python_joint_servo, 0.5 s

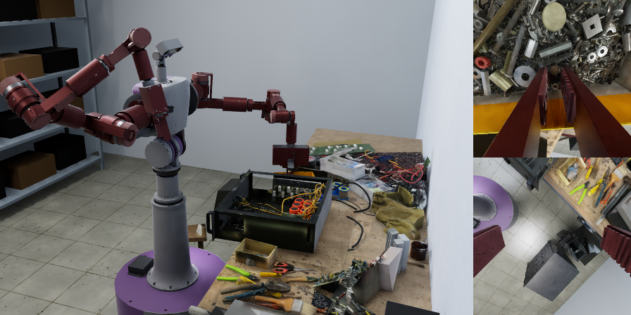R joints 80 26 -27 -108 125 113 2, 262 -470 413, 26 -1 -97, 64 -75 18, 92. L joints 4 66 2 -91 -86 87 6, 515 212 29, 0 0 -100, -96 -29 0, 12. Camera 946 -1676 835, -32 88 -34, 94 34 0
right.servo_j([1.392, 0.446, -0.474, -1.888, 2.182, 1.969, 0.043])
right.gripper.move(0.092)
left.servo_j([0.077, 1.151, 0.031, -1.581, -1.498, 1.513, 0.112])
left.gripper.move(0.012)

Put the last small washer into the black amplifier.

right.gripper.move(0.091)
left.servo_j([0.075, 1.147, 0.031, -1.580, -1.505, 1.516, 0.115])
